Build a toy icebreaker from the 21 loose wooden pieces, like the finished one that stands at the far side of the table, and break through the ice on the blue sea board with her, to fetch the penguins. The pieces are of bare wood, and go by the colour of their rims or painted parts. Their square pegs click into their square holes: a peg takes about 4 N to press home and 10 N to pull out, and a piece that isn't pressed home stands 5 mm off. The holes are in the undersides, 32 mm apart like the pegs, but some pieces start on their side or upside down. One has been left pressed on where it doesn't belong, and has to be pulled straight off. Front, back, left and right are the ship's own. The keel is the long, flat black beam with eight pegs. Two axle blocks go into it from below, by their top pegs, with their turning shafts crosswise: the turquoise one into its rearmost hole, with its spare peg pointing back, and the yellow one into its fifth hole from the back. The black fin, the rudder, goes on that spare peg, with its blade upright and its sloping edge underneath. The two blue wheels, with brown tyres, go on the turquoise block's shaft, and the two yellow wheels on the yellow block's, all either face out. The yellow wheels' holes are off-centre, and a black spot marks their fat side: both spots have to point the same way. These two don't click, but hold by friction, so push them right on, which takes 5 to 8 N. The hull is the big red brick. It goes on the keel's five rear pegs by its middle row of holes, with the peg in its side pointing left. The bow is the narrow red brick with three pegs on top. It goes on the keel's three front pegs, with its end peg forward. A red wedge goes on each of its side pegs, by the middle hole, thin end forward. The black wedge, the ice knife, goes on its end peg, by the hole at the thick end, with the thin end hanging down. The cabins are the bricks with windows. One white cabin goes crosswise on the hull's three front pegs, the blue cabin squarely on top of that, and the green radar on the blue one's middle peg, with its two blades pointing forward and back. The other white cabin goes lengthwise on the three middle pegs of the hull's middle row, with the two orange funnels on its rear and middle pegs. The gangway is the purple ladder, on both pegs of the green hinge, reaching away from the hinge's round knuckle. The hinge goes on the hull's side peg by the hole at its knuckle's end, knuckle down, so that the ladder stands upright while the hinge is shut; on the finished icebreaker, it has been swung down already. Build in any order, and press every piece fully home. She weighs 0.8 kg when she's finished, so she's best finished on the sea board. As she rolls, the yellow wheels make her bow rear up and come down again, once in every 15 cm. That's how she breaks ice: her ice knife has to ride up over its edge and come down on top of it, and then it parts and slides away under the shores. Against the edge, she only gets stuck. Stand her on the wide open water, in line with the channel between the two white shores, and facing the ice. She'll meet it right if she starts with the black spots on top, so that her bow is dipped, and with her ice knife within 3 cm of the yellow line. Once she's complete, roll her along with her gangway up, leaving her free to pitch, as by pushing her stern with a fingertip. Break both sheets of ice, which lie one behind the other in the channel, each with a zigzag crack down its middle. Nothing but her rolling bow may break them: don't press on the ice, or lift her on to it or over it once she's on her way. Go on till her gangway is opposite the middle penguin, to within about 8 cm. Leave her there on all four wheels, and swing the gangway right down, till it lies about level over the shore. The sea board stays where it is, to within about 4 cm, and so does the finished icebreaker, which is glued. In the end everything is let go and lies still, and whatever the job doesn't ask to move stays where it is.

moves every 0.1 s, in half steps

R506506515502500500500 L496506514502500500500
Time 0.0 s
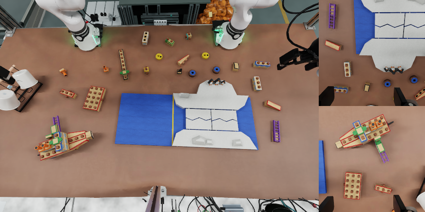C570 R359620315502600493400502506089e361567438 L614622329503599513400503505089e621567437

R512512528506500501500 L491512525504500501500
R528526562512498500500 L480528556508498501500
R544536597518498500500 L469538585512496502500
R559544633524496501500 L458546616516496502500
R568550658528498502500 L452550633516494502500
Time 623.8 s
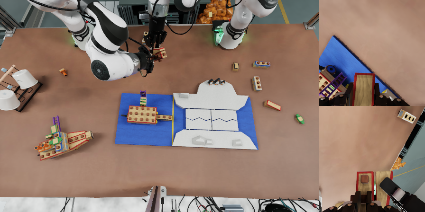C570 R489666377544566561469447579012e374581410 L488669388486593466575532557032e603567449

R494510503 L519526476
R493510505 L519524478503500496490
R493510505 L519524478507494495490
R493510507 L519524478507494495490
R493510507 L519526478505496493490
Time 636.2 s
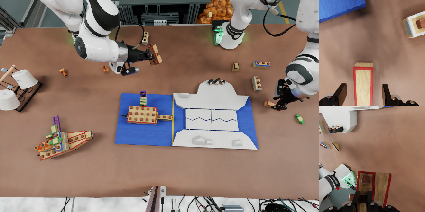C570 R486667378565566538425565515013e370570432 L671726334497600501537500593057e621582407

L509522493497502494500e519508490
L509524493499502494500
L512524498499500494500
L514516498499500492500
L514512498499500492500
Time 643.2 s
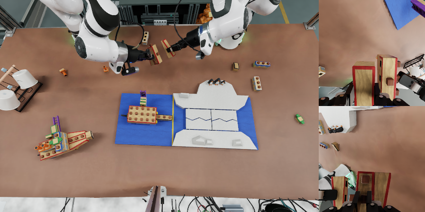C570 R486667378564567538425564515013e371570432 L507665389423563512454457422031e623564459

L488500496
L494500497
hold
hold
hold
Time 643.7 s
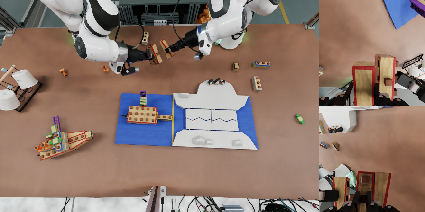C570 R486667378564567538425564515013e371570432 L506665388423562511454457422031e622564458

hold
hold
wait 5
L497496492502504498490
L492492483504506499490
L480484467506512497490
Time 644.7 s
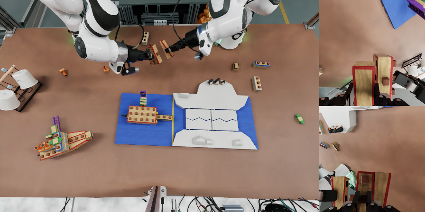C570 R486667378564567538425564515013e371570432 L506664387422562511454456423031e621564457

L474482456511518493490
L466486451515520492490
L464494451515518492490
L466508467513512494490
L470518484511508493490
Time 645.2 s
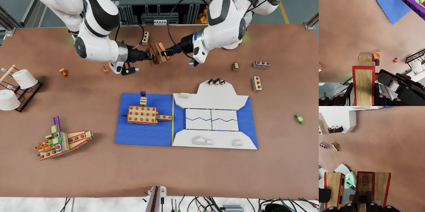C570 R486667378564567538425564515013e371570432 L500661380424562520447459426031e615565450

L482518498509506493490
L491510505507506493490
L497502510505506495490
L499498510505504495490
L500500512505504495490
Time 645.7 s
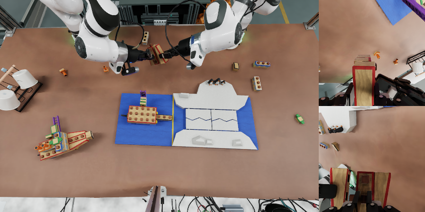C570 R486667378564567538425564515013e371570432 L498663378424562521446460425031e612566447

L500500512505504495490
L501500510505504495490
L499500506
hold
hold
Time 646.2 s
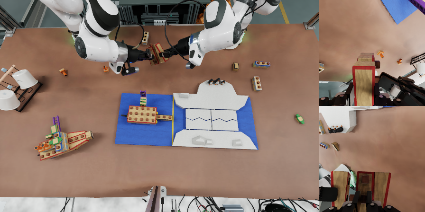C570 R486667378564567538425564515013e371570432 L498663380427563524444463426031e612566447

hold
hold
hold
hold
hold
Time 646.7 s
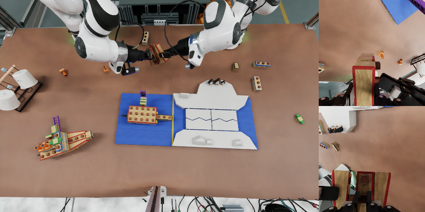C570 R486667378564567538425564515013e371570432 L498663380427564524444464426031e612566446

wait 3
L500500502498498502490
hold
L498502502
L496504501
L494508501
L492510503
L490512501
L488512500
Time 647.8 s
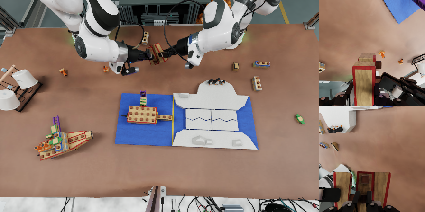C570 R486667378564567538425564514013e371570432 L498664381427564525443464426031e612566446

L490512499
R502498498 L490510499
R504496499 L490510497498496502490
R504496499 L490508497498494502490
R504496499 L490508497498494502490
R504496499 L490508497498496502490
R504496499 L492508501
R504496499 L494506503
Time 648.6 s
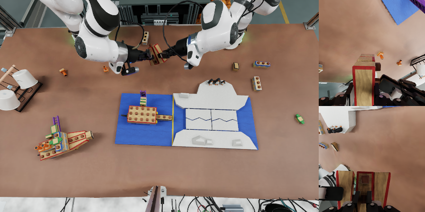C570 R486668378564567538425564514013e371570432 L497665380427564524445464425031e611566446

R504498501
R504498501
R504498501
R504498501
R504498501
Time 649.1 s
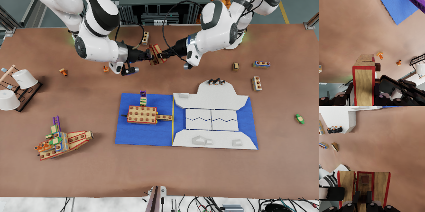C570 R486667378564567538425564514013e371570432 L496665380426564523445463425031e611566446

R504498501
R504498501
R504498501
R504498501 L496506503498498502490
R504498501 L487512504
